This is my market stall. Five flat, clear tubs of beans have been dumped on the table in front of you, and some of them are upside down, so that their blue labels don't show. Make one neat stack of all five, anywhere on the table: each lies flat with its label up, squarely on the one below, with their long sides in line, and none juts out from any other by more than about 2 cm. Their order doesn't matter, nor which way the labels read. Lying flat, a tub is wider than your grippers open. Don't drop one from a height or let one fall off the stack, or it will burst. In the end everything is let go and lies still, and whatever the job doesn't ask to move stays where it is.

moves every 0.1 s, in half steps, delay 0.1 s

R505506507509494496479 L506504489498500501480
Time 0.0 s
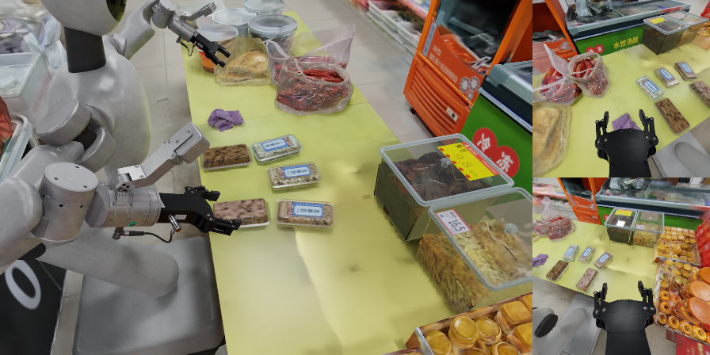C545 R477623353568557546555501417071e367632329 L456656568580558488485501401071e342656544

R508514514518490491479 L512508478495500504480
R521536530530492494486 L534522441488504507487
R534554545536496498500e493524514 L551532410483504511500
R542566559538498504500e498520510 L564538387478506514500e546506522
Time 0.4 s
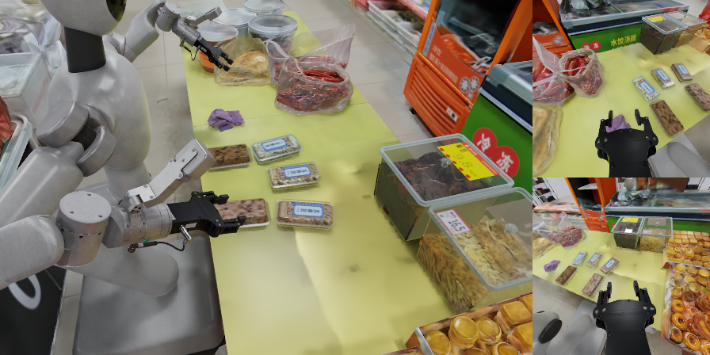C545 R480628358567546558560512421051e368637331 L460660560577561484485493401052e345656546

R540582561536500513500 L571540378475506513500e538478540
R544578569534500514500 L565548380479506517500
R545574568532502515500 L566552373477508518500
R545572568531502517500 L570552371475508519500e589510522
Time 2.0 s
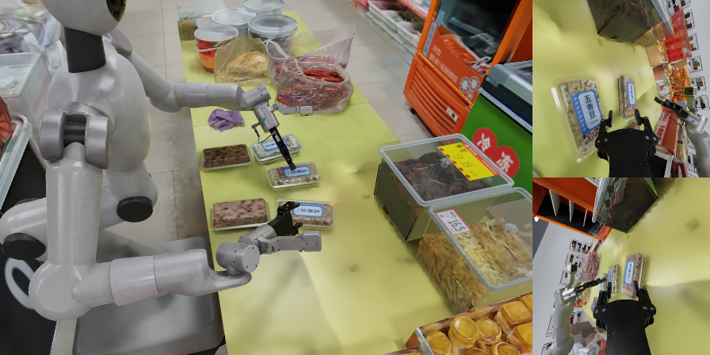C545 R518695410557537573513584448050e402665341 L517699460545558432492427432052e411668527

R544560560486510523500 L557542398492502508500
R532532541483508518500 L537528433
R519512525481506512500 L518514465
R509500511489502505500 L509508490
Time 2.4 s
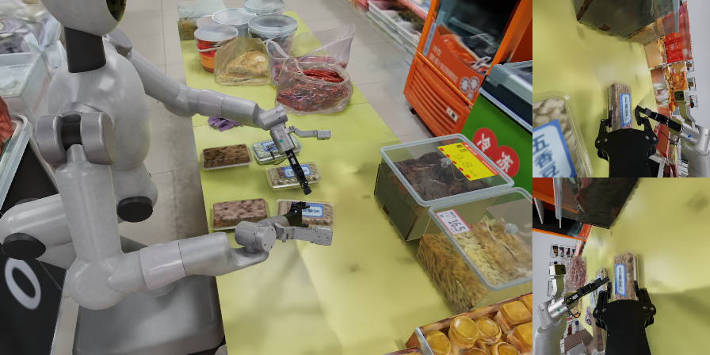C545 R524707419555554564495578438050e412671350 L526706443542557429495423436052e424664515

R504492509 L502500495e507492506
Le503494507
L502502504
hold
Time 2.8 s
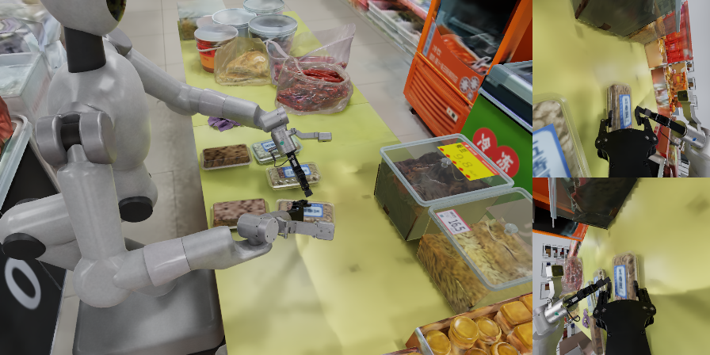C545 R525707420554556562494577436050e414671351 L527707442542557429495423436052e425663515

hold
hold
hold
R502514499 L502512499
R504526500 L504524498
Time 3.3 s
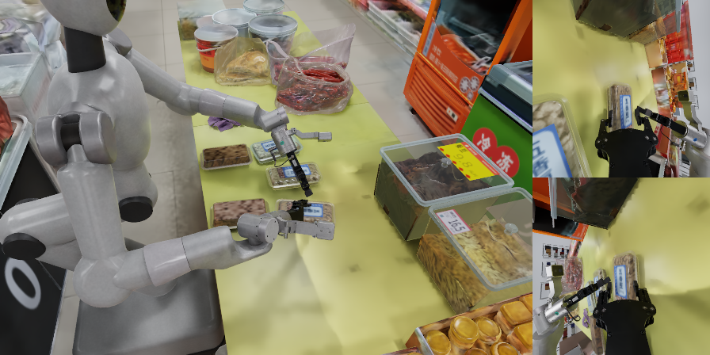C545 R525707420554556563494577436050e414672351 L527707442542557429494423436052e425663514

R504538500 L501538497
R504542500 L501544497
R502534504 L498534494
R502520510 L498520490
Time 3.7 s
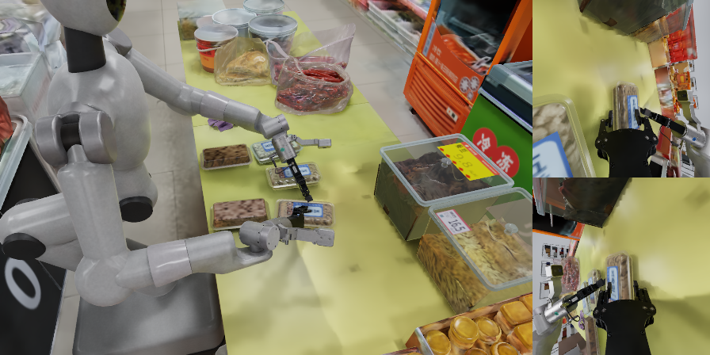C545 R526714420554556563494577436050e414672353 L527714442542557429495423436052e426662513

R504508514500502500492 L498510484499502498491
R502502516500502500492 L498508484500502500491
R501500513500500500486 L497504488500500500485
R502498510499500498489 L499500492500500500490e505494507
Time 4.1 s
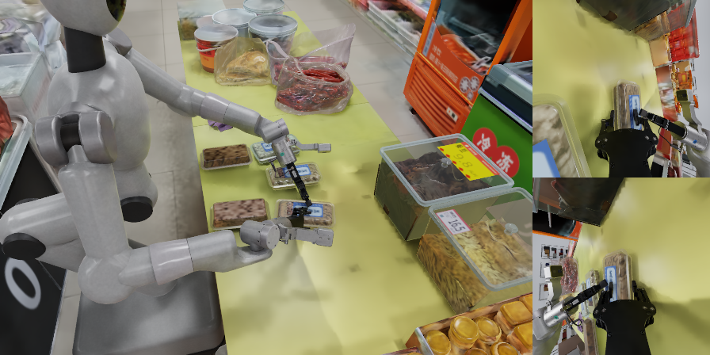C545 R526717422554557562493576436043e414673354 L527716440542556429494423436044e427662511

R500496511502500499492 L497500493500500500491e506492508
R498496512502498499492 L494500492500502500491
R498488510502498499492 L492492492500504500491
R498482510 L492486492
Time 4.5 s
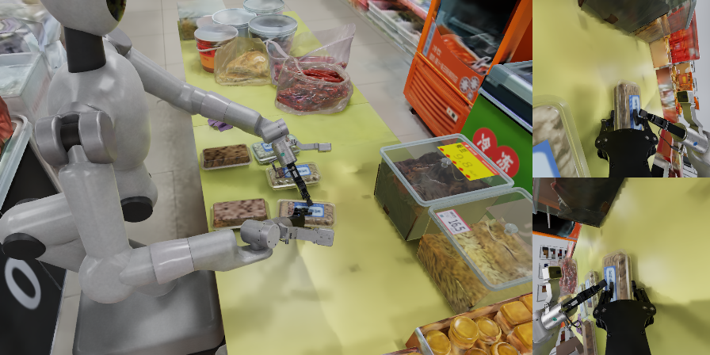C545 R527717422555557561493576435041e415673355 L528716440543556429495424436043e427661513

R498466510 L494470490
R499454507 L495460489
R499466509 L495472489
R499484509 L495488489
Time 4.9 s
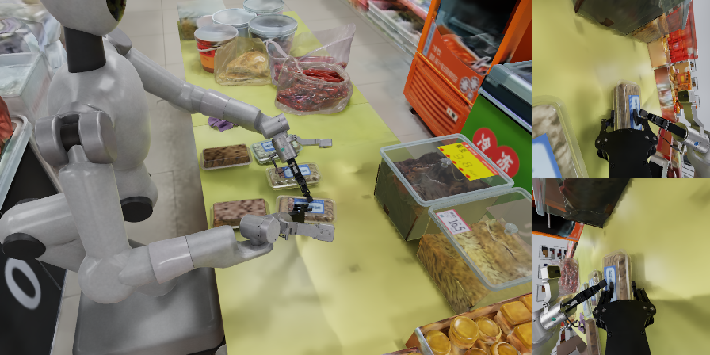C545 R526712422555558561493576435041e415673354 L528711440542557429494424435042e427661514

R499492509 L494496490
R499492509 L494496490
R499492509 L495496489
R499490509 L495496489
R499492509 L495496489
R499492509 L495496489
R499492509 L495496489
R499492509 L495496489
R499492509 L495496489
R499492509 L495496489
R499492509 L495496489
R498476516 L495480498
R497462523 L493466505498500501490
R496448554504490498490 L489454535497492499490
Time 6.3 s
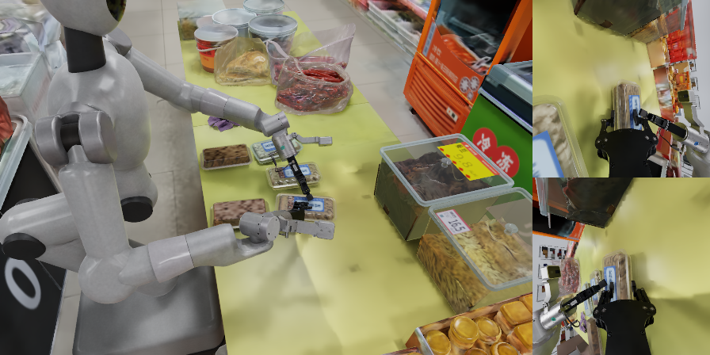C545 R526710423555558561493576435041e415673355 L527709441542557430495424435042e426661516

R494446580504482498490 L483450563497486499490
R493450613504476498490 L478456593497480499490
R491456629504472498490 L476462609497476499490
R490472638504472498490 L474478615497476499490
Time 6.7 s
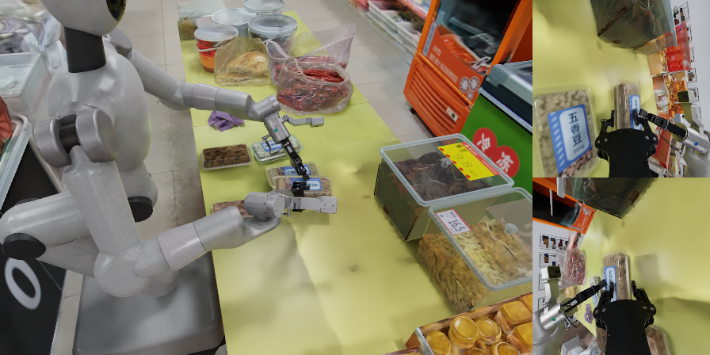C545 R525701439547557567500576435040e422674360 L524701457550557435503424435042e417665525

R490484638504472498490 L475490617497478499490
R488506618502480499504 L478512593497484499490e442514528
R490520595502488499500 L483526570499490498490e459512515
R489528557503494501505 L487532538498498501505
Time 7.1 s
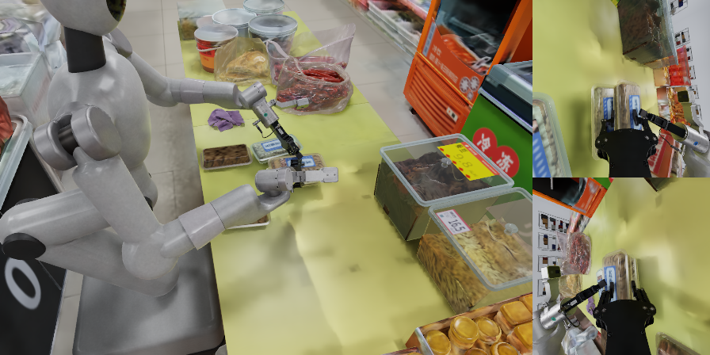C545 R524702462537557573511576435040e432675371 L520701480560557444512424436041e404667534

R493524529 L493528514
R495510513 L495516498
R496502510 L495506493
R495500509 L494504492
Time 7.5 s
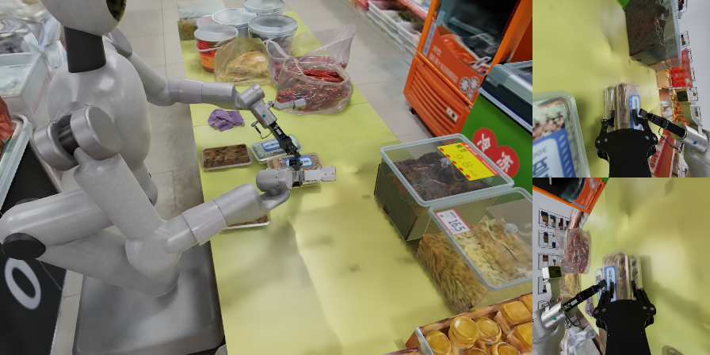C545 R523706466536557574511576436040e432675374 L519705485560556444512424437041e402668536

R495500509 L494504492
R495500509 L494504492
R495500509 L494504492
R495500509 L494504492
R495500509 L494504492
R495500509 L494504492
R494500507 L494504492
R494500507 L494504492
R495500509 L494504492
R495500509 L494504492
R494500507502498499514 L494504492498502501514
R494500507502498499511 L495504493498502501511
R497500497500500500507 L494504500500502500506
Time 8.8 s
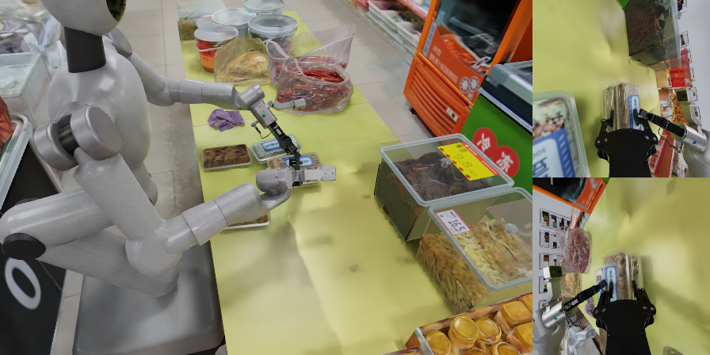C545 R523705467535556575512577437046e432675374 L519705484560556443512423437047e402668536

R502502484 L495502513
R504490479 L496492521
R505480476 L497480523
R505488485 L501484517
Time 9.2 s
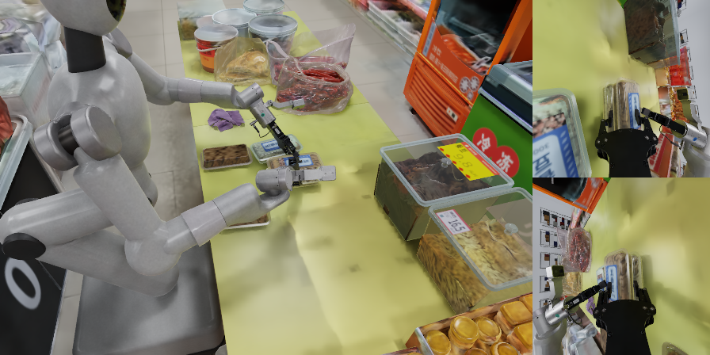C545 R523703466535556575512577437050e432675373 L518704485559556442512423437051e401667537

R504500490 L503492512
R501504493 L501498508
R502504495 L501500508
R502502495 L503500507
R502502495 L503500507
R502502495 L502500506
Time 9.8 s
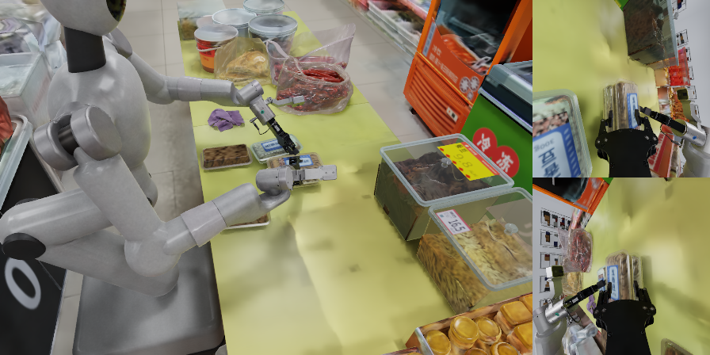C545 R523702464535556575512577437050e432675373 L518703486560556442511423437051e401667538

L502500504
hold
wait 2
R498480501 L493500503495504504500
R496460502 L486500504490508508500
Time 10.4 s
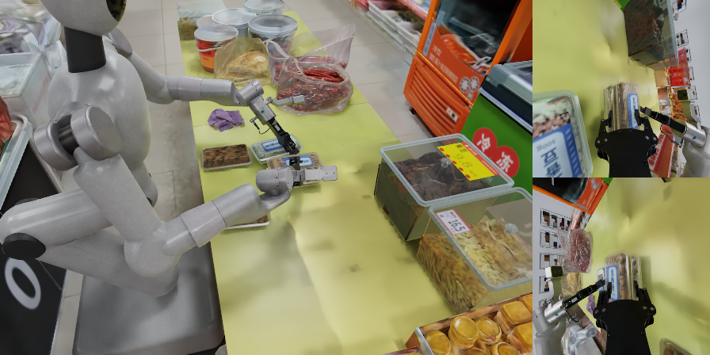C545 R523702464535557574512576436050e432675373 L518703487559556442512423438051e401667538

R472430516 L476496510495506519500
R447410528503500497500 L467490514501504530500
R406436545504500494500 L465476519525492533500
R378472555504502494500 L465468525546480533500e524470521
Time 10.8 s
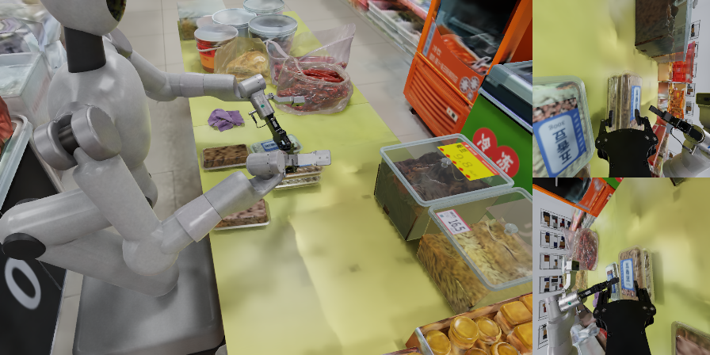C545 R516689467537556574512576436050e428676374 L512702490547565441524426437051e403664540

R359512563 L451466523556478531500e528466521
R357530562504500498500 L444468527559478528500
R360546558502502499500 L429478534551484520500
R360556558503500501500 L416488543546490518500
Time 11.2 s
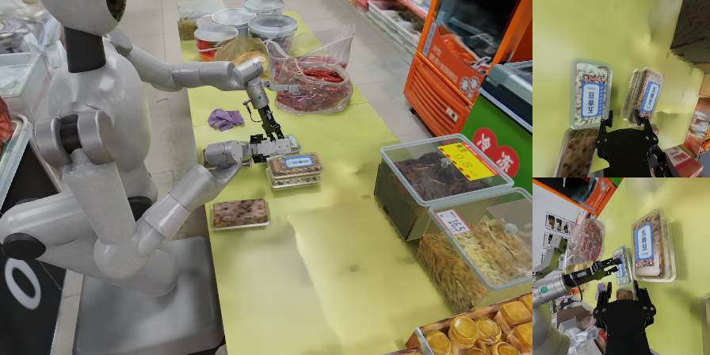C545 R491690478542553573514576437050e411681374 L501697496537591479550462422051e408656545

R377554553503498501500 L396508573543498510500
R393554544503500501500e423498502 L384514580533508501500
R421542533e442496502 L371532571516520498500
R439536525 L370540562506528493500
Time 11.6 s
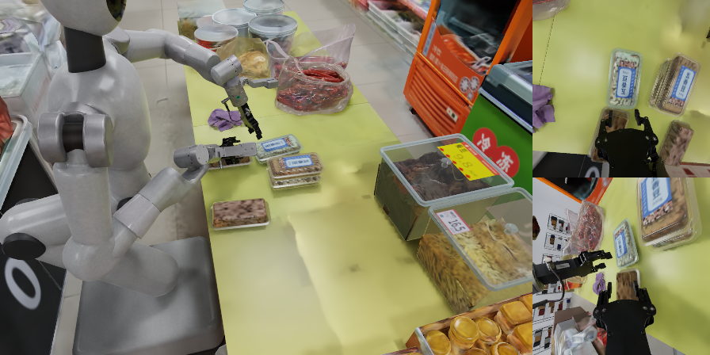C545 R469700487544552574515576437050e395682374 L481698509533594502550484415051e400635561

R467522514 L379544559500530494500
R478514509 L393542549495530493500
R489508505 L413536540493522494500
R493504505 L427530532495518498500
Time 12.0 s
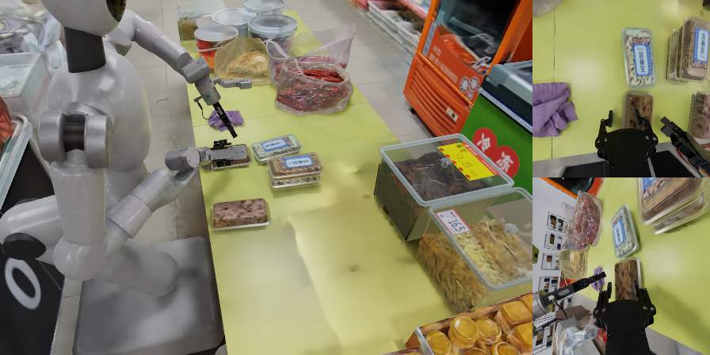C545 R463704490543552574515577438050e391681374 L460705520541591492529479406051e372623569

R497502503 L457518518498510501500
L481510506
L495504493
L496504495
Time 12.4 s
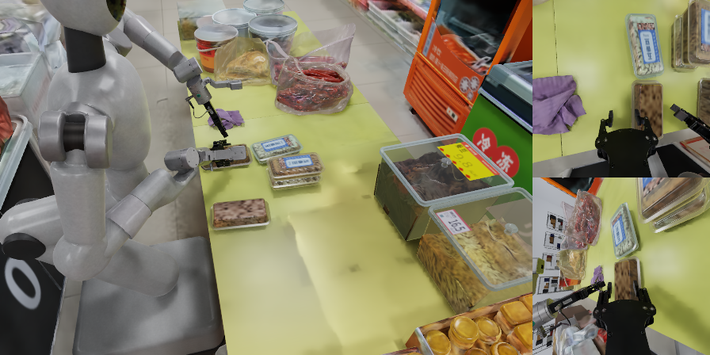C545 R462705490543552574515577438050e391681374 L453708524541590489523478405051e364617569

L496502495
L496502495
L496502495
L498502496
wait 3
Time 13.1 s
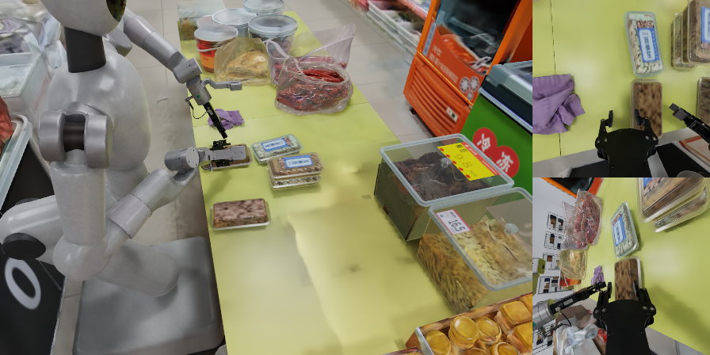C545 R462705490543552574515577438050e390681374 L453708523541591489523478405051e365617569

hold
R501518497500502500500 L505514496499502498500
R502536495500504500500 L511526491499506498500
R498552496 L505536491
R496554502 L501538493
R497540508 L501528491
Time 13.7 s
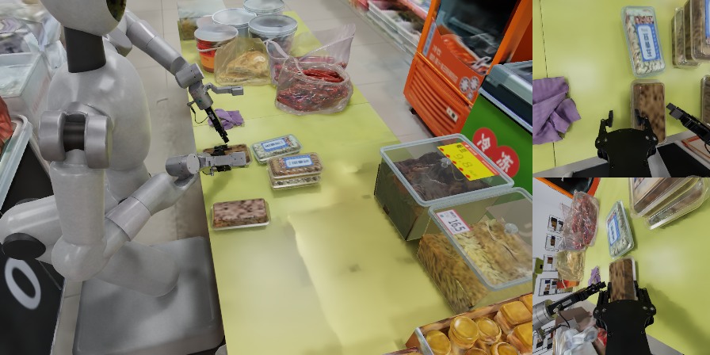C545 R463712490544551574514577438050e390681374 L454713522541590487520478405051e367620569

R496522512 L502516488
R497504519 L504508488
R497500519 L502504484
R502496499 L505500474
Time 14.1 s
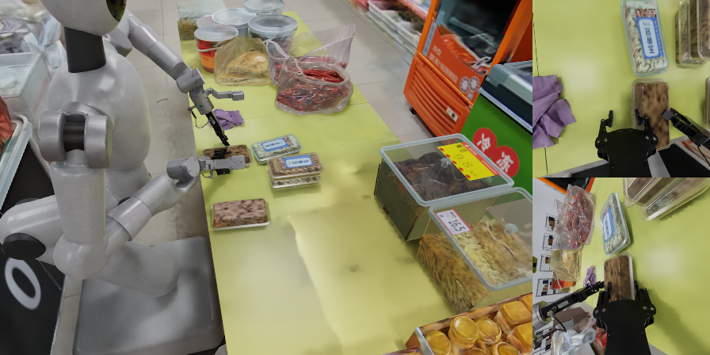C545 R462716492544552573513577437050e390682375 L455716520541590488521478405050e369623569

R501496482 L505500459
R505496465 L507498443
R505496459 L508498436
R502490469 L505498448
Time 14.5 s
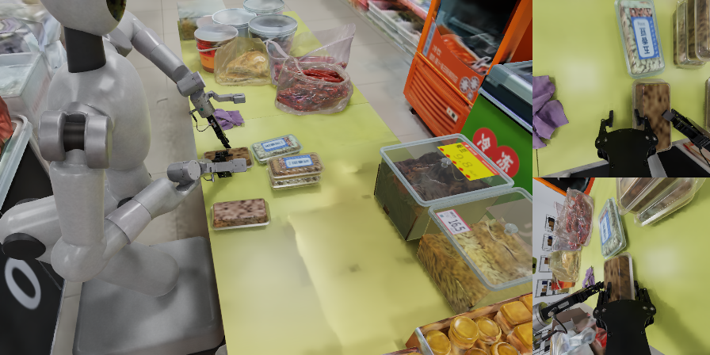C545 R463716487545552573513576437051e390681372 L456717515541591490522480405049e372626568

R498484486 L501498465
R494470502 L498500486
R495458513 L497500497
R493448525 L495504504
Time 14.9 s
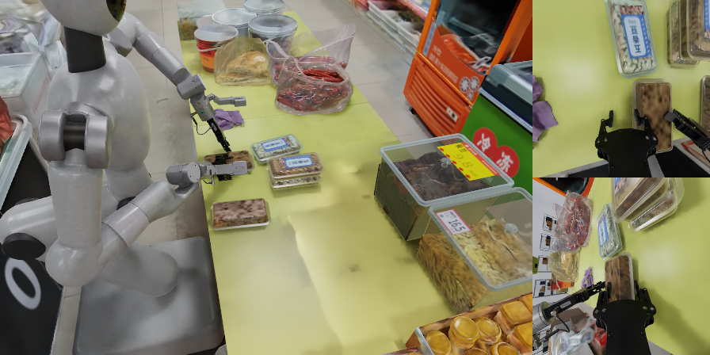C545 R464714483545554572513575436051e389680369 L457717512541590489521479405049e374629568

R492442534 L493506509
R489442541e493510542 L492510512
R487446547e497510545 L494512511
R485454552 L494506511
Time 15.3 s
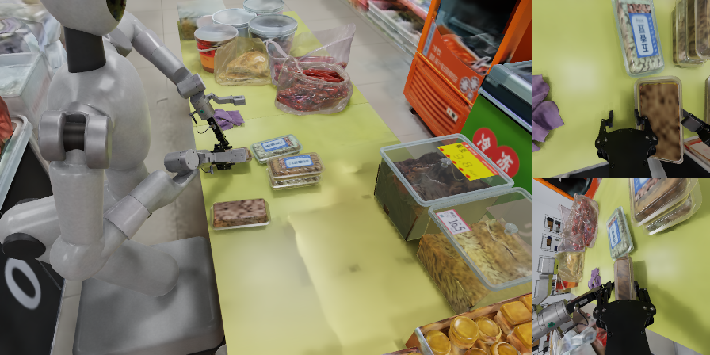C545 R463705488545553572513576436052e389681375 L456719516541590489521479405049e372627568

R484456556 L493500509
R483462559 L497496503
R488478540e529506518 L501496491e493502499
R487484536e536506513 L501494491
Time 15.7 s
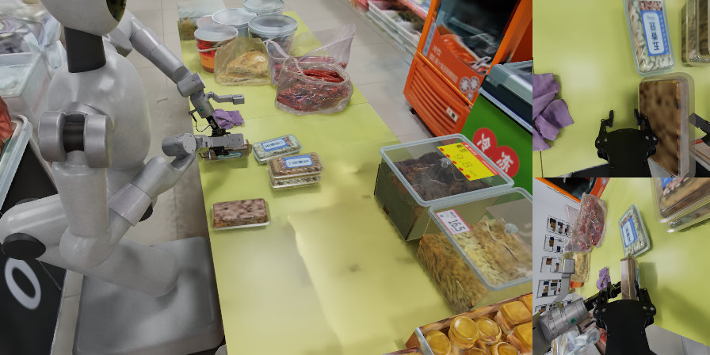C545 R461697498545552573513577437051e391683383 L455720520540591490522479405049e370625569

R489496522e535504505 L502494488e497500499
R491500515e531502496 L501494487e500500500
R488502524 L498496496
R488502522e527502508 L498496496e496496502
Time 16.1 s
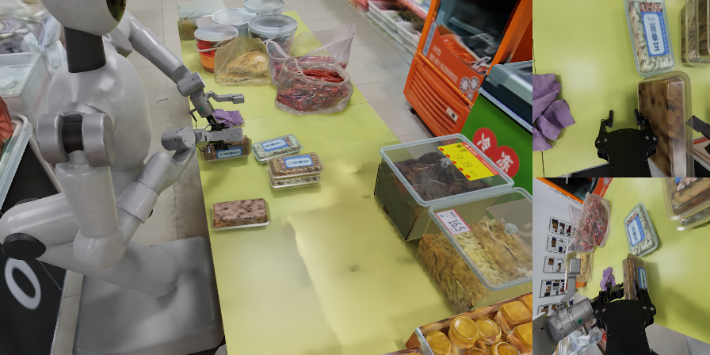C545 R461695502545551573513577438051e397684384 L455720521541591489521479405049e369625568

R485502532 L499496503
R489506522e530500509 L501496497e498494501
R488508522 L500496506
R491508525 L500494515
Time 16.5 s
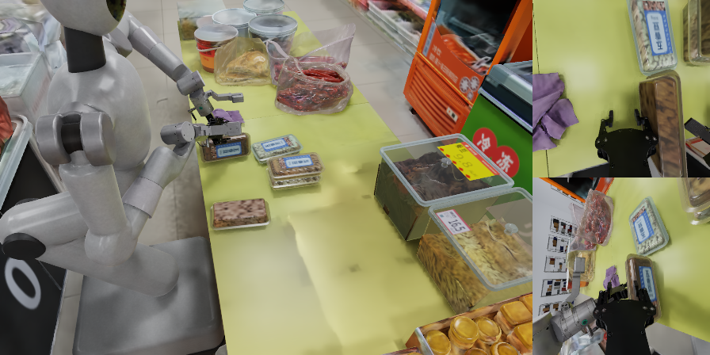C545 R459693507545551574513578439050e402684386 L454720523540591488521478405050e368623569

R493502514 L496492528
R497496497e528498495 L495490535
R504496472e530496468 L495468541493498499500
R515498453 L496444538486498497500
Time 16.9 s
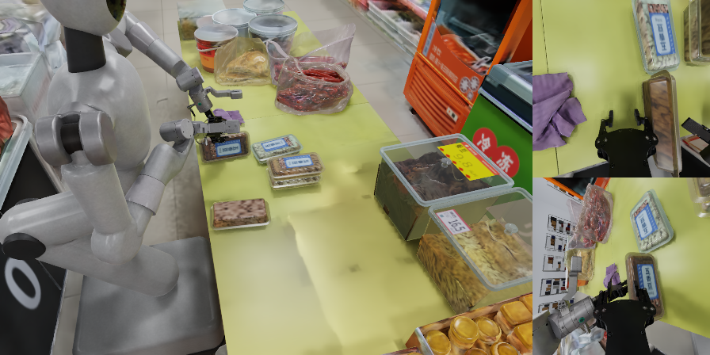C545 R458694508543552574513577438050e404684387 L452718527540590485520475405050e364619569

R517516441 L503420529480498493507
R516528435 L505406513473498492507
R513534438 L511416485475500491519
R511532443 L514430462476500490516
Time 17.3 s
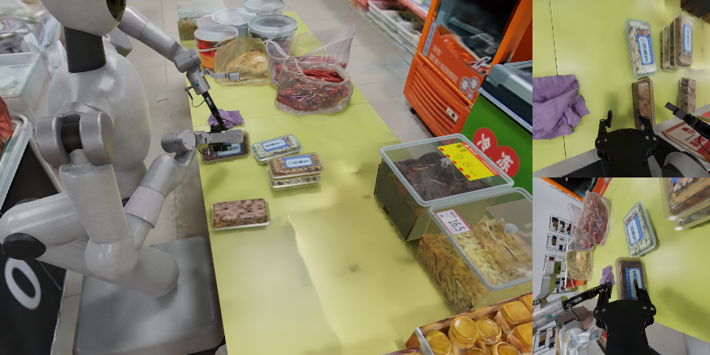C545 R461696498544551574514577438050e406682376 L452702529544585469519458411058e357608567

R506520463 L516462444481500495510
R504512479 L515492446490500498500
R502504490 L512504456495500498500
R502502495 L506510472
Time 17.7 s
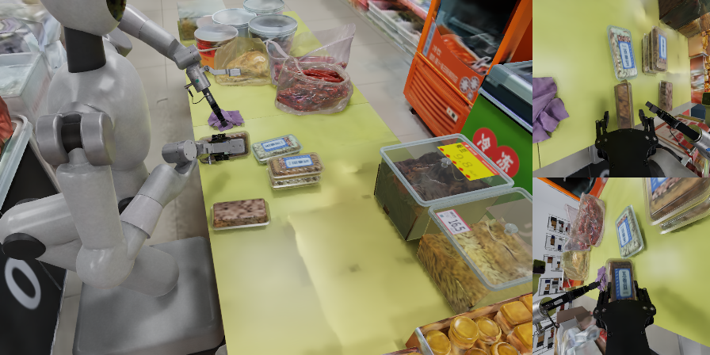C545 R462700492544552573514577438050e405681369 L455696519546579460518448417070e357608567

L502508488
L500502494
hold
hold
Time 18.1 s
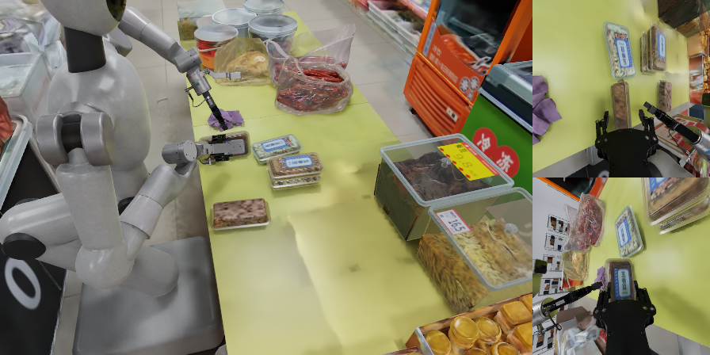C545 R462700491544552573514577438050e405681369 L455697516546579460518447417070e359610568

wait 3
R508500494497496499500 L506516489499496498500
R515500489497492499500 L512532476499492498500
R516496491 L505542470498496501494
R507496497 L503544475500500500494
L501536487501500502488
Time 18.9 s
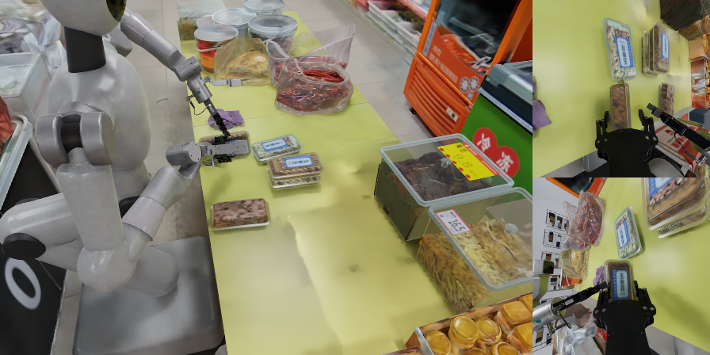C545 R464700490542553574516576437050e407680367 L457703512549578462521447418067e362614568

L501526491499500503491
L500510504493500499495
L496500512488500496500
R499500507 L494504526483500496500
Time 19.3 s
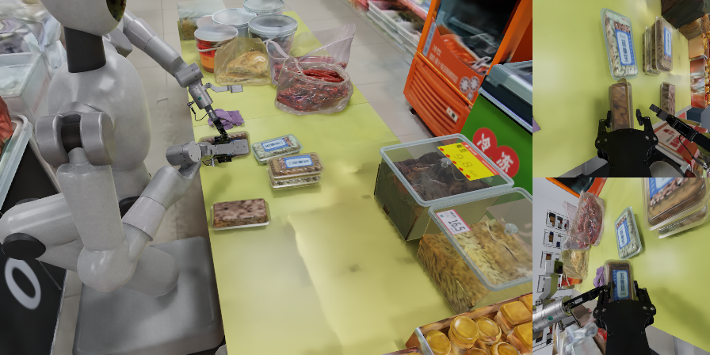C545 R464700490542553574516576437050e407680367 L457707511549576458520443420058e363617569

R497504514 L493512529476500495500
R494508522 L489524537474498495500
R494508526 L488530540477498497500
R491510532 L489534531482498499505
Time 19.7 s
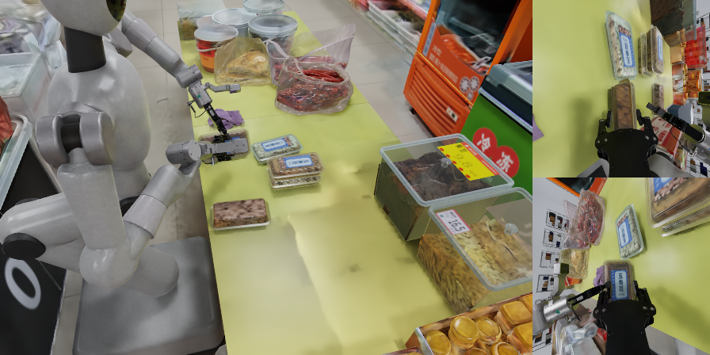C545 R463701493542553574516576437050e407681370 L456709516553565445516429431058e362616569

R492514534 L493532520486500497505
R491514536 L496524510491500499500
R491512536e489508535 L499518507
R491510536e488508533 L497506514
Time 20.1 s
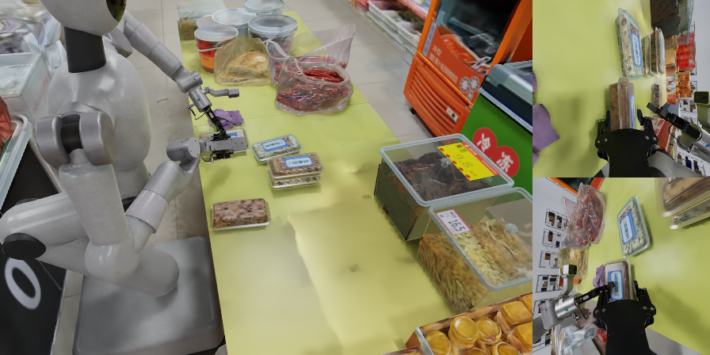C545 R462703499542553574516576437050e407682375 L455714520554560440516424438062e364619569

R490512532 L495500524
R491512530 L492498534
R493510529 L492498538
R495506524 L493498535502500499489
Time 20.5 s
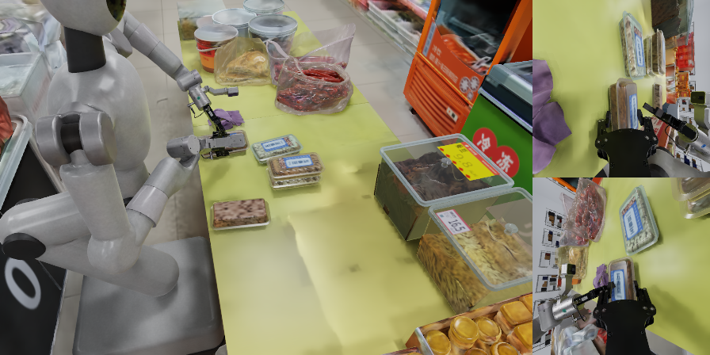C545 R460706505542553574516576437050e405683381 L454715524553559440516423438062e363619569

R496504517 L494496533502500499488
R498502510 L498496520500500500492
R498500505 L500498511
L502498506
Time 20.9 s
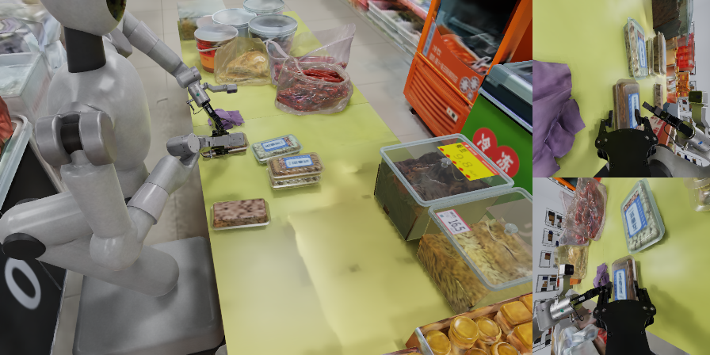C545 R459707508542553574516576437050e406684384 L452714529553560440516423438051e363618569

L503498503
hold
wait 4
R499514498 L501502502504484488500
R498526496 L503504501507468475500
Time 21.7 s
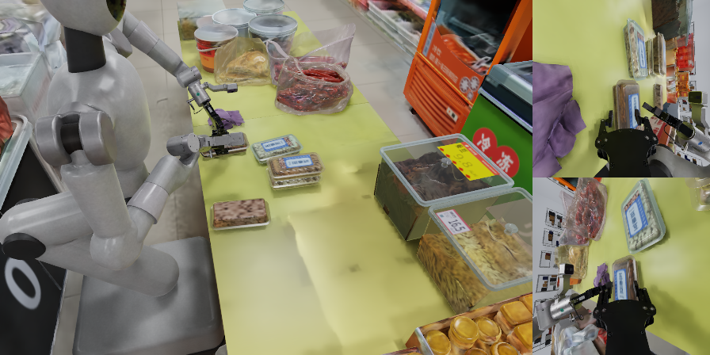C545 R459707508542552574516576437050e405684384 L454714530557558442515423438051e363617569

R497540493 L485516495504472483500
R497548493501498502500 L484516494502482490500
R496538500 L492510492500492496500
R498526505 L496504484
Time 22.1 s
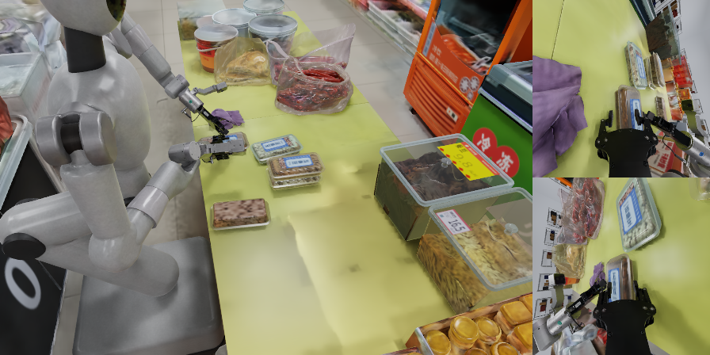C545 R459714508541552575517577438050e405684383 L454715530572552455516424437051e361616568

R495510513500500500492 L499502483500500500492
R494504516500500500492 L501502482500500500492
R496500512500500500485 L500504485498500501486
R499500509500500500489e518500501 L498502490498500501489
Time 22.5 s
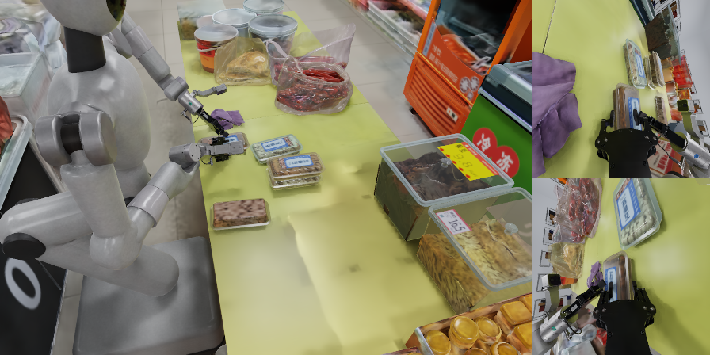C545 R458716510541552575516577438043e405684384 L454715528573552455516424437043e361617568

R496498506500500500491e521498498 L497498488498500501493
R495498504500498500491 L496498484498502501494
R495490504502498499491 L496490484498502501494
R495484504 L496484484497502499495
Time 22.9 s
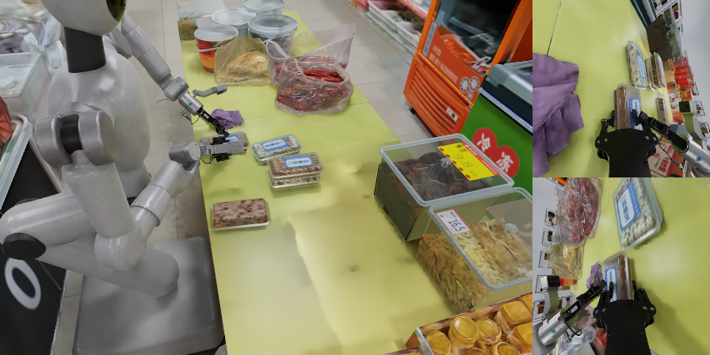C545 R459716510542552574516576437042e408684384 L454716529573553457517424437040e361616568

R497470503 L498470484496504500505
R497458503 L499458483
R500468504 L500470485
R498486505 L500486485
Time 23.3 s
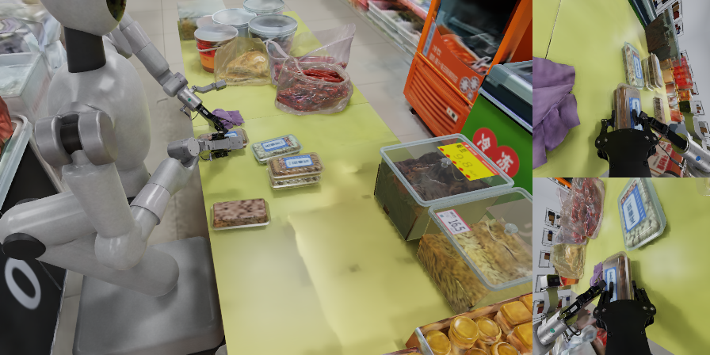C545 R458712510542552574516576437042e408684384 L454711528573553456517424437039e360613568

R498494505 L498494486
R498494505 L498494486
R498494505 L498494484
R498494505 L498494486
R497494503 L500494485
R497494503 L500494485
R497494503 L500494485
R497494503 L498494486
R497494503 L498496486
R497494503 L498496486
R497496503 L500496485
R499478503 L501480482
R501462502 L503462481
R518438492 L521438472
